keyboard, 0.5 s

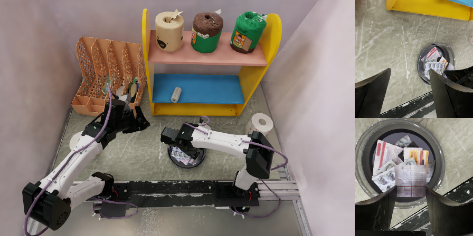R 98 839 344, 31 86 41, 79 1 -61, 51. L -129 757 425, 42 63 65, 87 -49 -8, 69. Camera 944, 4 85 52, 100 -4 0

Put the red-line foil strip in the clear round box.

R> x11 L> x1
